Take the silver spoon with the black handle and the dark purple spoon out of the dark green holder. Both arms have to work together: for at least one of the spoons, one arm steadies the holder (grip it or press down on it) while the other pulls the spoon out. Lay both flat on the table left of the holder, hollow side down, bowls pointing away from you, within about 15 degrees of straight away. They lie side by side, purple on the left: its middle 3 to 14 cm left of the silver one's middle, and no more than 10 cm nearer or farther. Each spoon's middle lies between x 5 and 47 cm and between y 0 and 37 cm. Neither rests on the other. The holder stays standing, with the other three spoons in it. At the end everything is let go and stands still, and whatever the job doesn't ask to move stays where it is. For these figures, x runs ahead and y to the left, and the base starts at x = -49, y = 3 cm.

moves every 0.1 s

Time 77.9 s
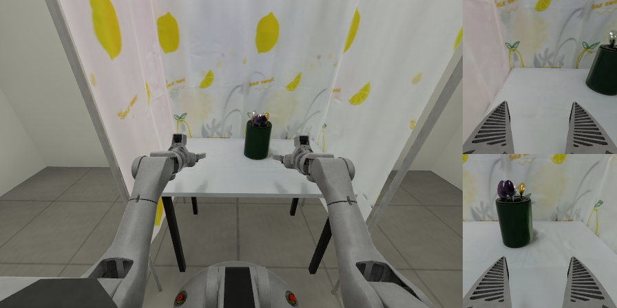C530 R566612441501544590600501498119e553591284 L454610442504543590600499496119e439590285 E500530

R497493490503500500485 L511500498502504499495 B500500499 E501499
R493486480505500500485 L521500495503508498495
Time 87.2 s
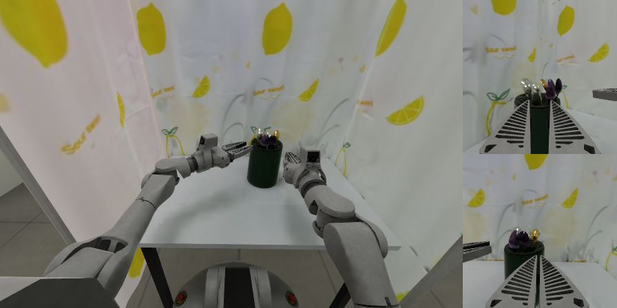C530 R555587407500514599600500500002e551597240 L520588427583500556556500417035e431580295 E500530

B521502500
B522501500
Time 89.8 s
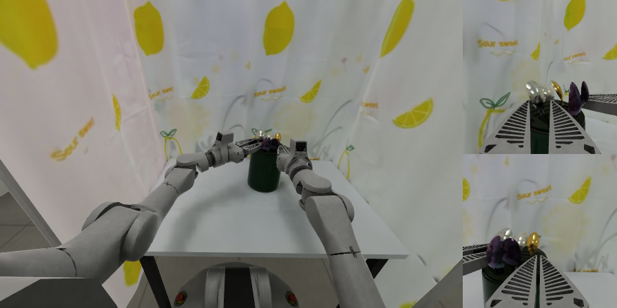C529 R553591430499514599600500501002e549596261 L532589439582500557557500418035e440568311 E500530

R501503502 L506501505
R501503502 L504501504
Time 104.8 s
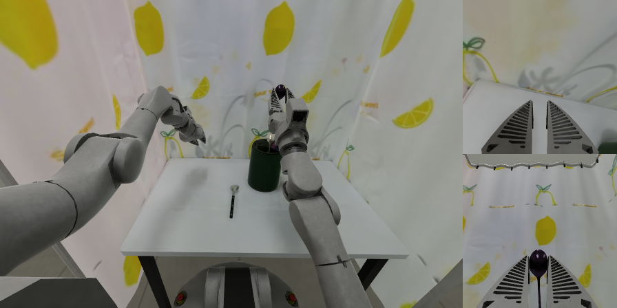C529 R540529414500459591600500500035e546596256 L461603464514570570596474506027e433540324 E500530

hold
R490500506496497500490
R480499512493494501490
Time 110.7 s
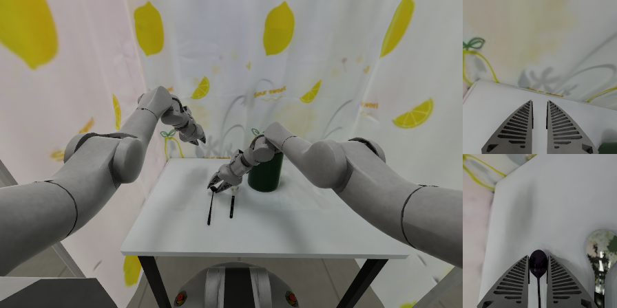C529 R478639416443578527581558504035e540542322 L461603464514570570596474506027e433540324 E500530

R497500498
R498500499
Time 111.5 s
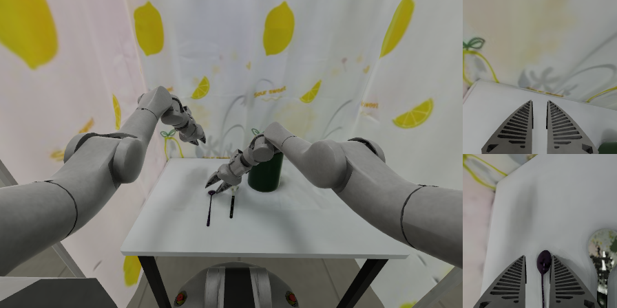C529 R477637416443577527581559504048e540544321 L461603464514570570596474506027e433540324 E500530

R503487498505500500500
R510480490508500500500e505566466
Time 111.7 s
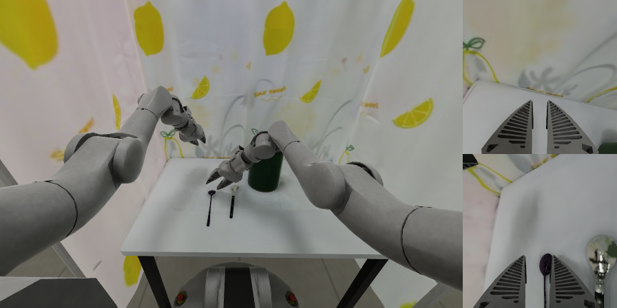C529 R478632417443576531581558507048e541554317 L461603464514570570596474506027e433540324 E500530

R515475484511499500500
R526474483513499499500
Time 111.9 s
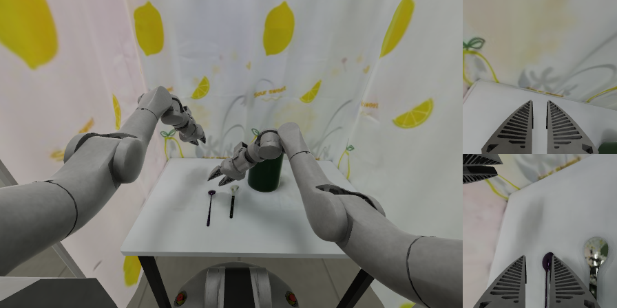C529 R482625415442573537581558513048e543566310 L461603464514570570596474506027e433540324 E500530

R528470482513500500500
R532470482514500499500
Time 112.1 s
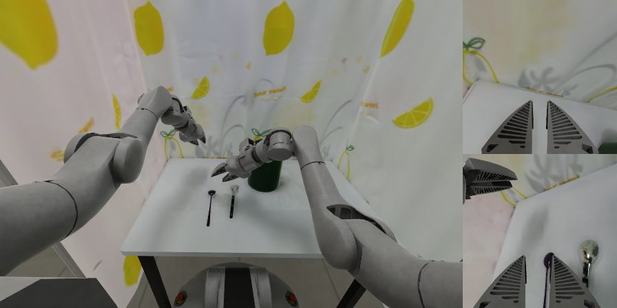C529 R487617412442568545580557519048e547574304 L461603464514570570596474506027e433540324 E500530

R534471483514500499500
R528476485511500499500
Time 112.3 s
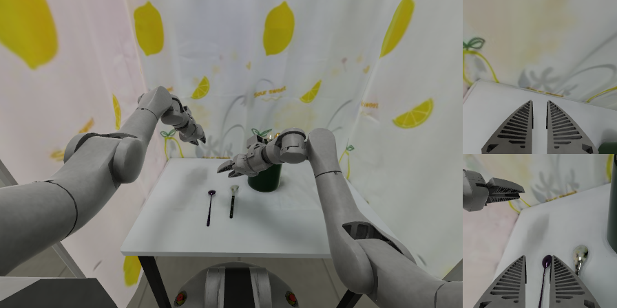C529 R493610409442563551580555524048e552580298 L461603464514570570596474506027e433540324 E500530

R522481487509500499500
R512491492505500499500e519511488
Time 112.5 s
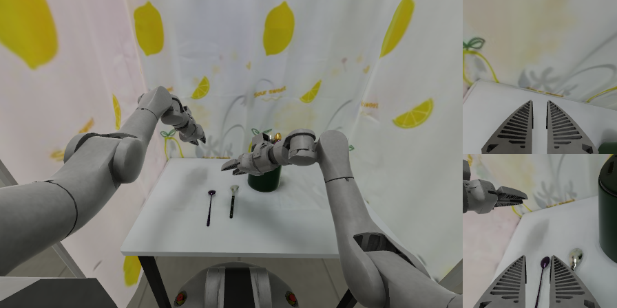C529 R496607407442561554580553527048e556583295 L461603464514570570596474506027e433540324 E500530

R505500496e512505495
R503503500
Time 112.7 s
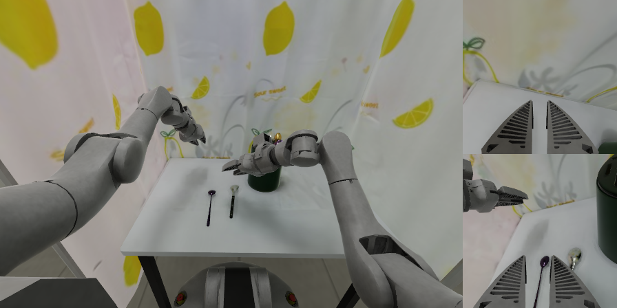C529 R497607407442561555581552528048e558584295 L461603464514570570596474506027e433540324 E500530

hold
hold
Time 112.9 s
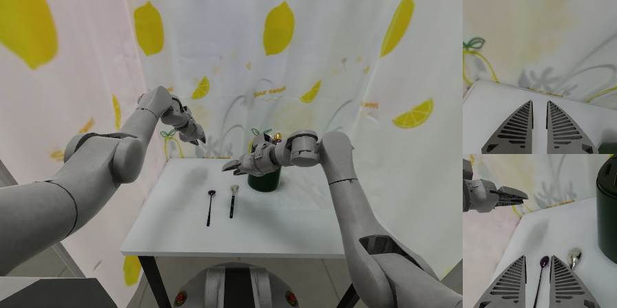C529 R497607407442561555581552528048e558584295 L461603464514570570596474506027e433540324 E500530

hold
hold
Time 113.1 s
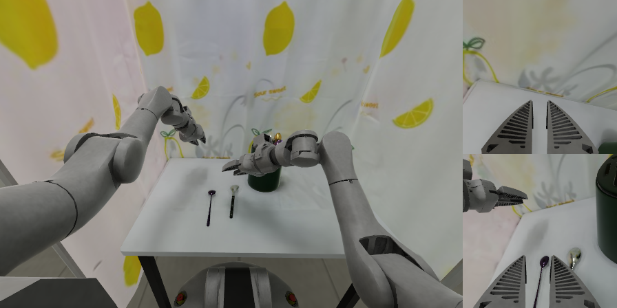C529 R497607407442561555581552527048e558584295 L461603464514570570596474506027e433540324 E500530

hold
hold
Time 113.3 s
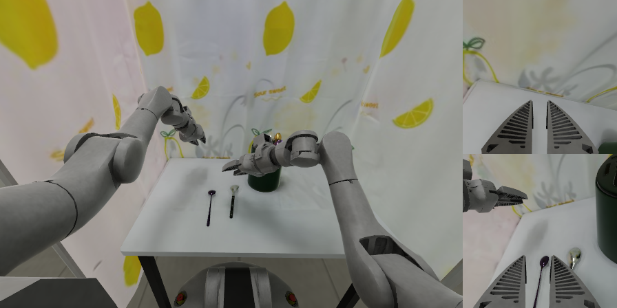C529 R497607407442561555581552527048e558584295 L461603464514570570596474506027e433540324 E500530

hold
hold
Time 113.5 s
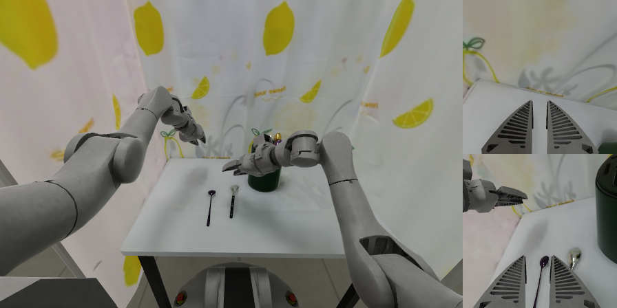C529 R497607407442561555581552527048e558584294 L461603464514570570596474506027e433540324 E500530

hold
hold
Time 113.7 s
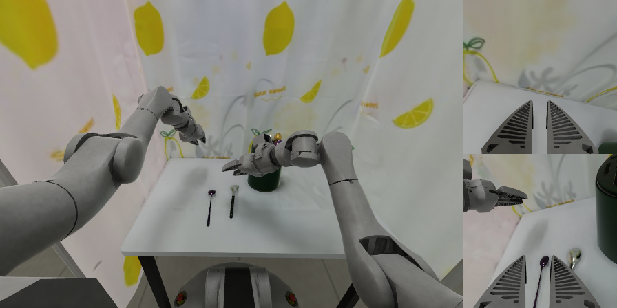C529 R497607407442561555581552527048e558584294 L461603464514570570596474506027e433540324 E500530

hold
hold
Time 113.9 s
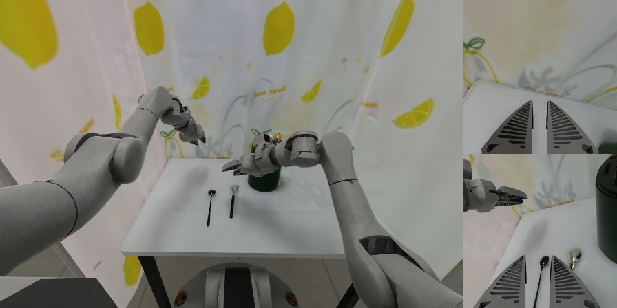C529 R497607407442561555581552527048e558584294 L461603464514570570596474506027e433540324 E500530

done
